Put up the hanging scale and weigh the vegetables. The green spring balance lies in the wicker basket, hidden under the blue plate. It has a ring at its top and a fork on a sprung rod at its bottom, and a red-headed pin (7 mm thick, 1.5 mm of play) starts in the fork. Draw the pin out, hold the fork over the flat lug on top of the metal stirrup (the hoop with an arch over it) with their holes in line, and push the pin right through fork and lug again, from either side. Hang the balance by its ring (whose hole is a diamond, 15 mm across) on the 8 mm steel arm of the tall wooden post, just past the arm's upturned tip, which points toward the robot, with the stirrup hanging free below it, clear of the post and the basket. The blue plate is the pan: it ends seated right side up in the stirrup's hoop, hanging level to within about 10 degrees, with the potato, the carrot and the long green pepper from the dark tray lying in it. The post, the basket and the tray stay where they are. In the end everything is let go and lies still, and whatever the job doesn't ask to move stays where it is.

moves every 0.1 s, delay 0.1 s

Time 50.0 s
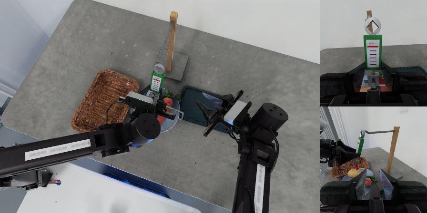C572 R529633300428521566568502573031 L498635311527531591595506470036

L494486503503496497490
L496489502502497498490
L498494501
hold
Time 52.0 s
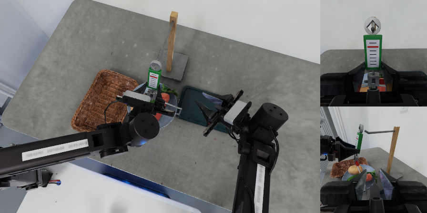C572 R529633300428521566568502573031 L496632312525528593596505473036

hold
hold
hold
hold
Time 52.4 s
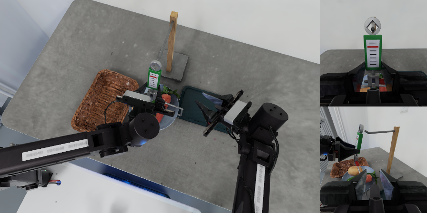C572 R529633300428521566568501573031 L496632312525528593596505473036

hold
hold
hold
hold
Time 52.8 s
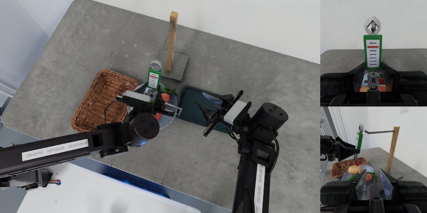C572 R529633300428521566568501573031 L496632312525528593596505473036

hold
hold
hold
hold
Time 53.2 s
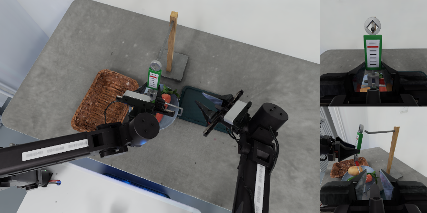C572 R529633300428521566568501573031 L496632312525528593596505473036

hold
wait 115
L501501504
L502502507
L503504510499501500490
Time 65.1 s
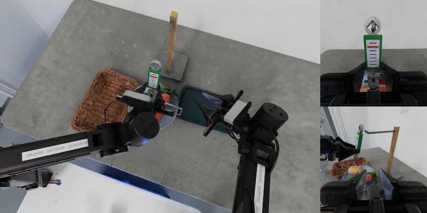C572 R529633300428521566568501573031 L496632313524528593596504473036

L505506510498501501490
L506508513498501502490
L506510515498501502490
L506507517498501503490
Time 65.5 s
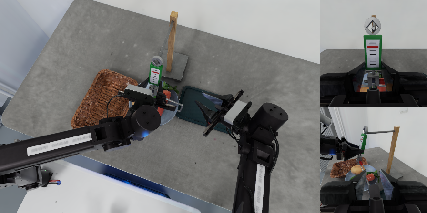C572 R529633300428521566568501573031 L498634318524530592596504473036

L507502518498501503490
L506500517499502502490
L505501518499501502490
L506500518
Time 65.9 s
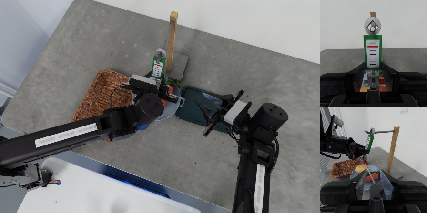C572 R529633300428521566568501573031 L500635324525532591596505472036

L506500517500501502490
L505501517
L505501518
L506501518
